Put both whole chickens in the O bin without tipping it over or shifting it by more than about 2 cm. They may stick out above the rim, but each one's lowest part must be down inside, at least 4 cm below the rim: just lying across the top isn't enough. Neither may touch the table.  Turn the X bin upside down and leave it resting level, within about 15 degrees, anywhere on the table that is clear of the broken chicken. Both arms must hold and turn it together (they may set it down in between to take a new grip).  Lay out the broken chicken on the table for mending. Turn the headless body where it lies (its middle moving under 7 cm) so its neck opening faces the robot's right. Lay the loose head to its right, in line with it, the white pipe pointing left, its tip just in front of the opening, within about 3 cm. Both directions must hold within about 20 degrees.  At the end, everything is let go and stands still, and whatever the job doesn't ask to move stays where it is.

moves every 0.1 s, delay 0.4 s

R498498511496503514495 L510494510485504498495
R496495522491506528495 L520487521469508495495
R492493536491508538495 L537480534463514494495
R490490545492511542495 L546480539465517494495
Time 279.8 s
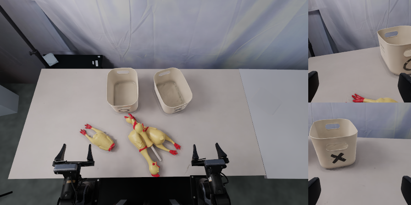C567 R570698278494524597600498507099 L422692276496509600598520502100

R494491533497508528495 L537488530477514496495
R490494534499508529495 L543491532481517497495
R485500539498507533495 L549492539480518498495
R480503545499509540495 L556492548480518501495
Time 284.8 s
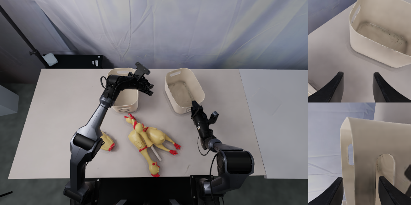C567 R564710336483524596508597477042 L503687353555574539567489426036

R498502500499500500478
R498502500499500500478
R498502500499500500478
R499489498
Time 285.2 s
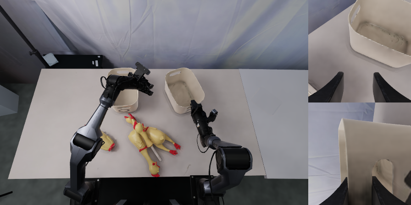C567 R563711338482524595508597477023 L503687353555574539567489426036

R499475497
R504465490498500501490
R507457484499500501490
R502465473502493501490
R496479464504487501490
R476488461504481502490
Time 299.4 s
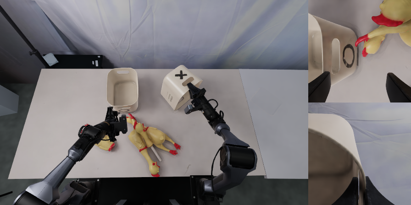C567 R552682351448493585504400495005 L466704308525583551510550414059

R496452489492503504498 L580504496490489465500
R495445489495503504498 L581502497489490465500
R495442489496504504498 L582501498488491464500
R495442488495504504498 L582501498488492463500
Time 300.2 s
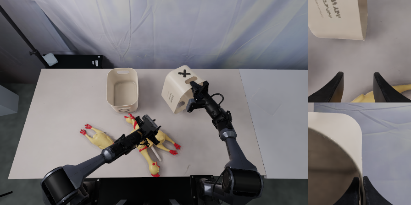C567 R553672348458520589501403522003 L516706305562555556565503424036

R497475494504500502498 L543507516482476461500
R497476495505500502498 L537509518484475462500
R497476495505500502498 L529509518487473463500
R497476495505500502498 L523508518488471464500
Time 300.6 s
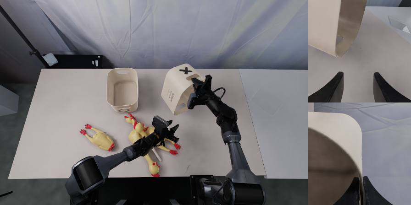C567 R552663346461528588504405531003 L538710307571537560571463440036

R497475495505500503498 L515505517490469465500
R497475495505500503498 L509503515490468465500
R497475495505500502498 L503500511489468467500
R497475495505500502498 L499500506488468468500
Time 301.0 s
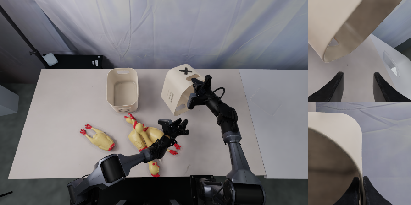C567 R552663346461528587503405532003 L550714314562521576561426471036

R497475495506500502498 L498500501492478480500
R497474495506500502498 L497502498496489492500
R498474495506500502498 L499503497499496499500
R498474495506500503498 L501503498
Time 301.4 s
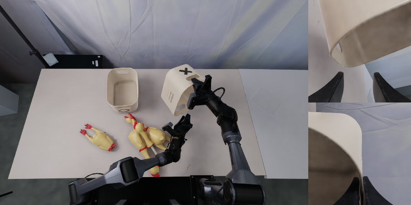C567 R552663346461529587503406533003 L554714320536511593532405499036

R498474495506500503498 L502501498
R497474495506500503498 L503501497
R497475495505500503498 L503501497
R497475495505500503498 L502501497502501502500
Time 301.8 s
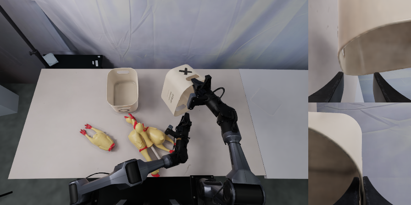C567 R552663346461529587503406533003 L552714320523513596518402509036

R497474495505500503498 L502502497502501502500
R497474495506500502498 L502502497
R497474495506500502498 L503501497
R497474495506500502498 L503501497
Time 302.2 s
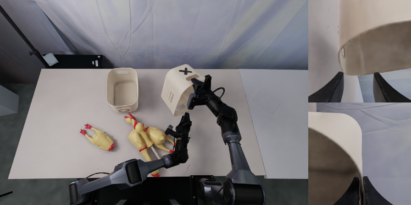C567 R552663346461529587503406533003 L552714321523513596518402510036

R497474495506500502498 L503501497
R497474495506500502498 L503501497
R498474495506500502498 L502501497
R498474495506500502498 L503501497
R498474495506500502498 L503501497
R497474495506500502498 L503501497
R497474495506500502498 L503501497
R498478496505500502498 L503501497
R498481497504500502498 L503501497
R498482498504500502498 L503501497
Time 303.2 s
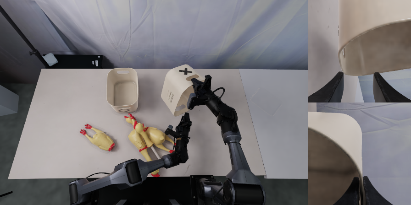C567 R552663346461529587503406533003 L552714320523514596518402510036

R498483498504500502498 L502501497
R498483497504500502498 L502500498
R498483497504500502498 L502500498
R498484497503500502498
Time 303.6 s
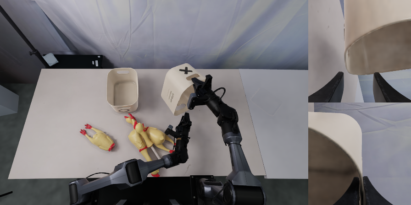C567 R552661345461527588503405531003 L552714320523514596518402510036

R498484497503500502498
R498484497503500503498
R498484497504500502498
R498484497504500502498
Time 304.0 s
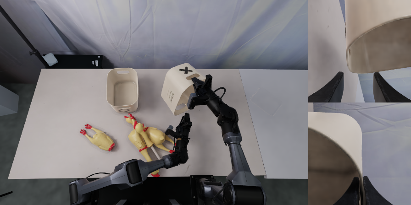C567 R552661345461527588503405531003 L553715320523513596519402509036

R498484497504500502498
R498484497503500502498
R499485497503500502498
R498485497503500502498
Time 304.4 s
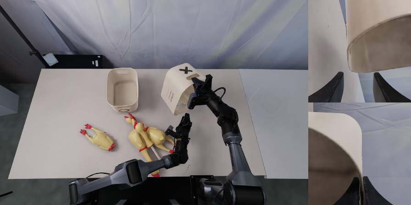C567 R552660345461527588504405531003 L553715320523513596519402508036

R498485497503500502498
R498485497503500502498
R498485497503500502498
R498485497503500502498
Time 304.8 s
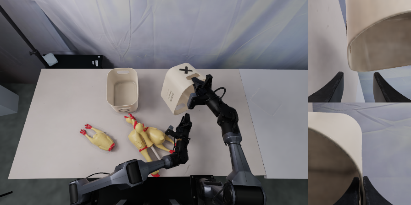C567 R552660345461527588504405531003 L553715320523512596519402508036

R498485497503500502498
R499486498503500501498
R499490498
R499495499
R499498499
hold
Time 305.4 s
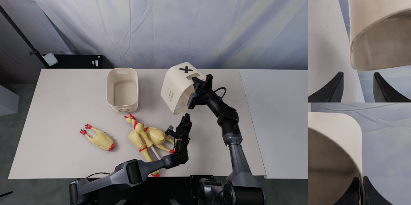C567 R552658345461525588505405529003 L553715320523512596519402508036

hold
hold
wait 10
L498500511499499500494
L496501521499497501494
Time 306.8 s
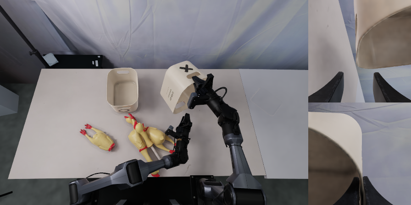C567 R552657345460524589505404528003 L553715320523512596519402508036

L495502529498497501500
L492504534496496501500
L492506530495497501486
L495506523496498501486
L498506513497500501477
L499504507497501500483
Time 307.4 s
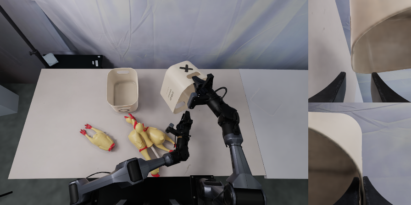C567 R552656345460524589505404528003 L553713325521512597520402507030

R500502501 L499500505
R500502501 L500499504
R500502501 L500499504
R500502501 L500499504
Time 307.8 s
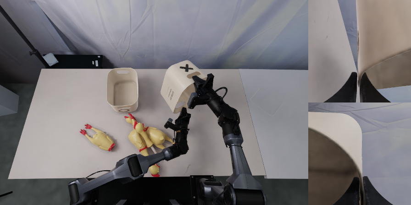C567 R552656344461523589505404527003 L551716331518515597521403511003

R499499499498498506509 L482495508501500507498
R498496497496496512500 L464491512504499516498
R497494496495494515514 L451485516507499522498
R496492495495493517500 L445478519509499524498
R495493495495493516496 L445472519510499525498
R496495496495493515492 L446465519511500524498
R498495497495493513500 L449461520512502524498
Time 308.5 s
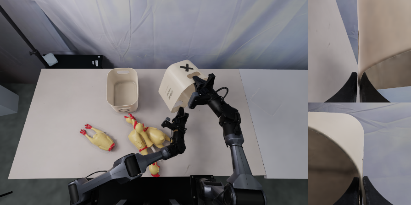C567 R552655344458522588511405529006 L545715332517515597530405510003

R499496497495493511500 L450461521512503525498
R500499498495493509500 L454457524513504524498
R500501498495493508500 L458455525514505524498
R500503498495493505504 L463453528515506524498
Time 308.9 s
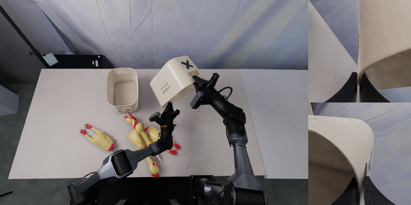C567 R550651341448518584525410535007 L529708337515511598555416501003

R499505498496492503500 L465451531517506523498
R499507497497492500500 L471449532519507522498
R498508497499492498500 L478449531519508520498
R498510497501492495500 L484449531521508518498
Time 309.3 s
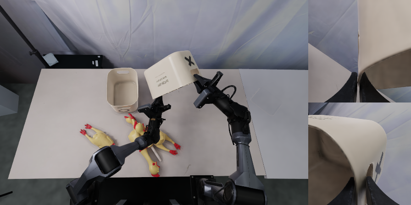C567 R550647340441514580534415540012 L515697344520503598573433488003

R498511498503491493500 L488447531523508517498
R498512498505491489504 L493446528525507515498
R498514499507491487500 L497447526526506513498
R499516500508492485500 L499449522527505511498
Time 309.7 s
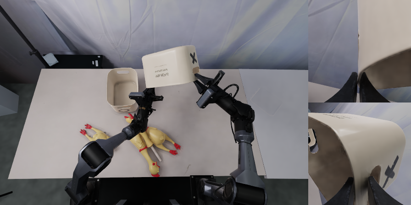C567 R549645339436512576535417543017 L506684355529492595584454471003

R499516500508492486500 L503450517527506509498
R498516500509493485500 L504449511528505507498
R498516501510493485500 L505448506529504505498
R499516502511494484500 L505449501529503504498
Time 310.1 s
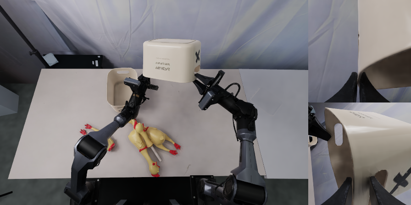C567 R549644338432512572525411538021 L502670367538475589587477456003

R499516502512494483500 L506450496530503504498
R499517502512495483500 L506451490530502503498
R498517502512495483500 L505452486530501502498
R498517502507496488479 L506464485522502501498
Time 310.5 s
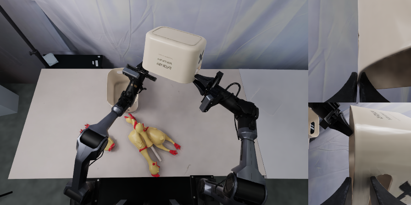C567 R550646337430513570509404527021 L502658375545456577586498449003

R498516502502497493479 L507476485513502500498
R497516502498497497493 L507483487506503499498
R496516501497497498500 L507484487504503497498
R496516501497498499500 L507484487503503497498
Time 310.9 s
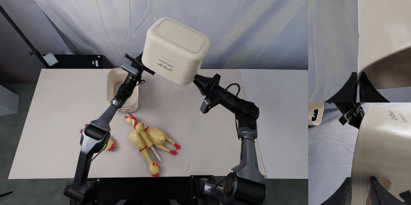C567 R550646338430513570491401510014 L501646377549438562585518451003

R496516502497498499500 L506484487503503497498
R496516502497497499500 L507484487503503497498
R496516501496498499500 L507484487503503497498
R496516501496498499500 L507484487503504497498
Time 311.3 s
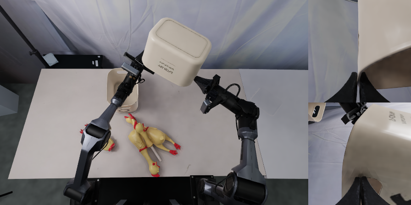C567 R551647338430514570488401507000 L502645376550436559585523452003

R496516502496498499500 L507484487503504497498
R496516502496498499500 L507484487503503497498
R496516501496498500500 L506484487503503497498
R496515501496498499500 L506484488503503497498
R496516502496498499500 L507484487503503497498
R496515502496498500500 L507484487503503497498
R496516502496498499500 L507484487503503497498
R496516501496498499500 L507484487503504497498
R496515501496498500500 L507484487503504497498
R496515502496498500500 L507485488503503498498
R496516502496498499500 L506485488503503497498
R496516501496498499500 L506485488503503497498
R496515501496498500500 L506485488503503497498
R496515502496498500500 L507485488503503498498
R496516502496498499500 L507485488503503498498
R496516501496498499500 L506486489503503498498
R496515501496498500500 L506486489503503498498
R496515502496498500500 L506486489503503498498
R496516502496498499500 L506486489503503497498
R496515501496498499500 L506486489503503497498
R496515501496498500500 L506487489502503497498
R496515501496497500500 L506489490502504498498
R496516501496497499500 L506489490502504498498
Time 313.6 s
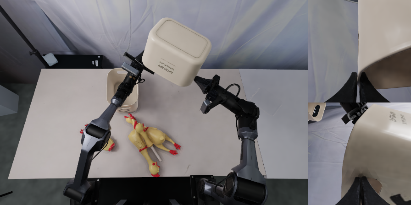C567 R551647338430514570487401507000 L502645376550436558585523453003

R502514495496497499500 L506489490502504497498
R508513489496497500500 L506489490502504497498
R506516488494499501540 L504489490501505498498
R500518490492500503540 L500490492501505499498
R497518493491501504530 L494492495500506500498
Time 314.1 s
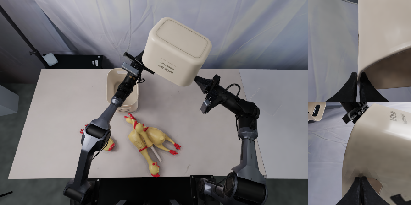C567 R551647338430514570488401507000 L502644376550436558585524453003

R496516495491502505511 L492495496499507501498
R496516496492502504500 L489496499498507501498
R497515497492502504500 L482496504497505500498
R500513499494501503500 L480496507497502499498
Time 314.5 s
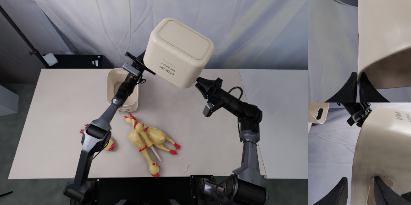C567 R552648334430515569489401510035 L504643374552435555583524450003

R501512500495501502500 L479497510497500498498
R501511501496501501500 L480497510497499498498
R501511501496501500500 L481497510497498497498
R501511501497501500500 L481496510497498497498
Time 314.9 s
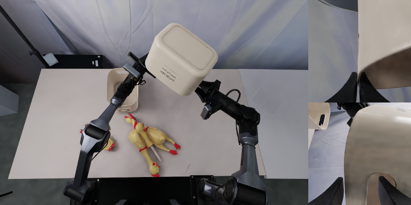C567 R550650332429516569493401516042 L507642370560436549577528442003

R502511501497501500500 L481496510498498497498
R502511501497501500500 L481497510497498497498
R501511502497500500500 L481497510497498497498
R501511502497500500500 L481497510497498497498
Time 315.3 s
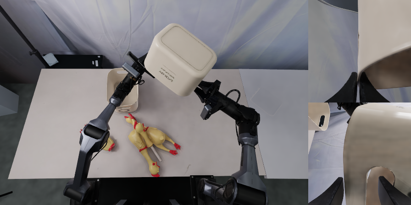C567 R550650332429516569494402517042 L507642370560437549576528441003

R501511501497500500500 L481497510497498497498
R502511502497500500500 L481497510497498497498
R501511502497500500500 L481496510498498497498
R501511502497500500500 L484496508498498498498
R501511502497501500500 L488496506498498498498
R501511502497500500500 L492496504
R502512502497500500500 L494497503
R502511502497500500500 L494498503
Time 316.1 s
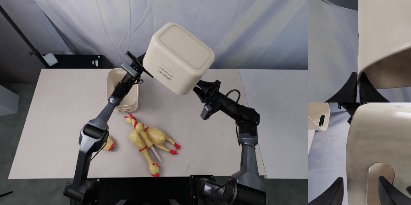C567 R550650332430516569494402517042 L504642371560437550577527442003

R501511502497500500500 L494498504
R501511502497500500500 L494498504
R501512502497501500500 L494498504
R501511502497501500500 L494498504
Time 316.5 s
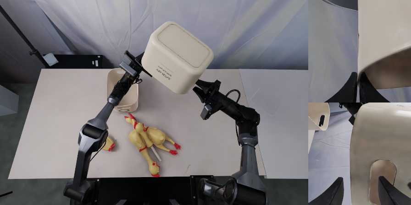C567 R550650332430516569494402517042 L503642371560437550577527442003

R501511502497500500500 L494498504
R502511502497500500500 L494497504
R502511501497500500500 L494497503
R501511501497500500500 L495498503
R501511502497500500500 L495498503
R501511502497500500500 L495499503
R501511502497500500500 L496499503
R497512507497501500500 L496499503
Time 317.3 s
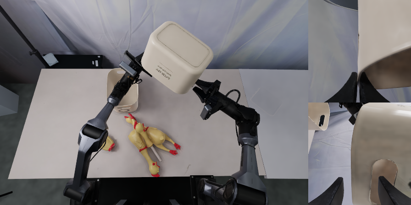C567 R550650332430516569494402517042 L503642371559437550577526442003

R492513511497501500500 L496498503
R489513515497500500500 L496498503
R490513517497501500500 L496498503
R494511515 L496499503
R497510512 L496499503
R499509509498501500460 L496499503
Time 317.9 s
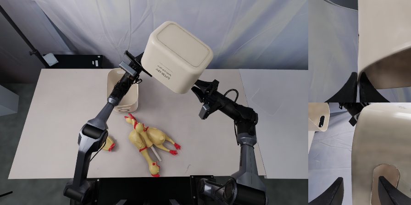C567 R548650333429516569494402517042 L503642371559437550577526442003

R501508507498500500460 L496499503
R502508505498500500474 L496499503
R502510505498500499477 L496499503
R502510505498500499477 L497499502
